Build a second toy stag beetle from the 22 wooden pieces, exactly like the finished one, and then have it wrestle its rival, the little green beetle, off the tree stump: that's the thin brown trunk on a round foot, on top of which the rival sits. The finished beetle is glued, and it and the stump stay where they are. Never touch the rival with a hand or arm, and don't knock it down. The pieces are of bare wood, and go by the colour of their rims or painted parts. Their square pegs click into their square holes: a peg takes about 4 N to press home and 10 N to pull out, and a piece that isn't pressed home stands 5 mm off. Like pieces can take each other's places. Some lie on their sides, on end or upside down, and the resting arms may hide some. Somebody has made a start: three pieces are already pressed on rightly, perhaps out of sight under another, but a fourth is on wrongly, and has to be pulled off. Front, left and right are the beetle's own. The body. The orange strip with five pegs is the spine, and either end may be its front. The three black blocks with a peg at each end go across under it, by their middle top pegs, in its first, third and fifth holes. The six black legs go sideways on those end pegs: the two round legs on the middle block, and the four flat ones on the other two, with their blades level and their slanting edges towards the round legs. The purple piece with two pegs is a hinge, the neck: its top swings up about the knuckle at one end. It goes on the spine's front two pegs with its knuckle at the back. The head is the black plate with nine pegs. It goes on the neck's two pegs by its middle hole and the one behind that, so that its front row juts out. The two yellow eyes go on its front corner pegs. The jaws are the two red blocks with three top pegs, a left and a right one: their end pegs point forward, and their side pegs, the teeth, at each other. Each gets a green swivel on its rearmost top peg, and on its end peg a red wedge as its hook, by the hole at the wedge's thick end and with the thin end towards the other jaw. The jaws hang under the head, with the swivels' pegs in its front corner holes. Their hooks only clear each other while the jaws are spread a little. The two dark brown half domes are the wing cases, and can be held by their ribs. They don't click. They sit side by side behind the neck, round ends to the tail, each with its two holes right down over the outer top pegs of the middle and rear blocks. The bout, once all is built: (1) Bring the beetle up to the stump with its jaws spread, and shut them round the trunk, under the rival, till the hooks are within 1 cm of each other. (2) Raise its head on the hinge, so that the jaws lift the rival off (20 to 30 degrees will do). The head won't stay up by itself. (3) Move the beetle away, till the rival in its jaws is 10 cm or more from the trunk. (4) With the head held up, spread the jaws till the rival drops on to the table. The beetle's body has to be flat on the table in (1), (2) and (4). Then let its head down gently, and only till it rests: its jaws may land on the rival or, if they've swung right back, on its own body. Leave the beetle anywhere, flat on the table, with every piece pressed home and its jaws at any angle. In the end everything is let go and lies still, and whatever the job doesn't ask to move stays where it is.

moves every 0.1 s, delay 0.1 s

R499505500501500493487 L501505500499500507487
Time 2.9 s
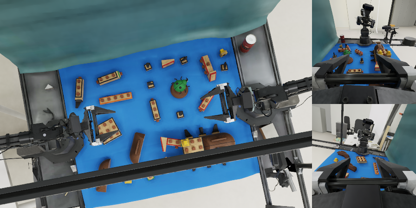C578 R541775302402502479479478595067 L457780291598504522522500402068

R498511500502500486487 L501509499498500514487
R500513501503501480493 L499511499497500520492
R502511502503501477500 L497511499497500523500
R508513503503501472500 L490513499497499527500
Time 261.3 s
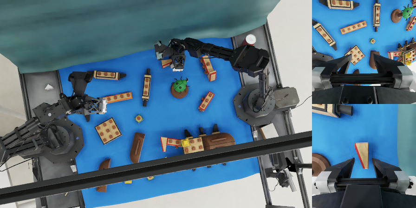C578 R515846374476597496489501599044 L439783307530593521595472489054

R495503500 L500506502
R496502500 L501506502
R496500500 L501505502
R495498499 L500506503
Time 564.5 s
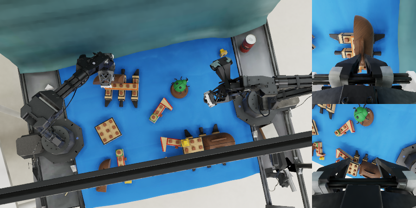C578 R552786314469595499587529540066 L443824348500600495503505600007

L497497496
L503499498
L507499500
L507500498
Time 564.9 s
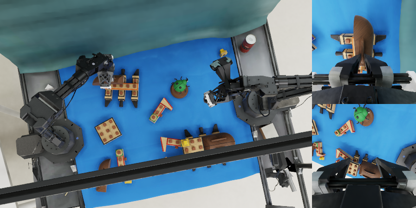C578 R552786314469595499587529540066 L443825347499600494502506600007

L505501497
L500501498
L495502498
L496501498
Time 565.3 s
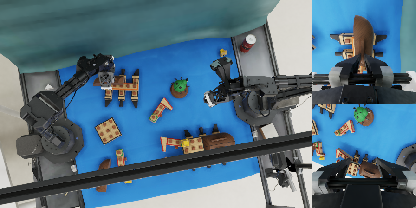C578 R552786314469595499587529540066 L443826347499600495502505600007

L498501498
L501501499
L505501499
L508500499
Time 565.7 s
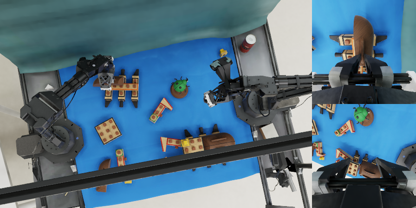C578 R552786314469595499587529540066 L443827346500600495502505600007

L507500499
L505500501
L502500504
L502499504
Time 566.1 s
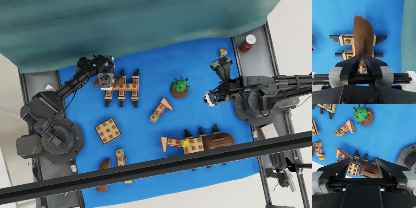C578 R552786314469595499587529540066 L443827346499600495502505600007

L502499504
L503499503
L502497503
L503497503
L500500500500500500494
L500500500
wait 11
L500500500500500500514
L499501500500500500513
L499501500500500500510
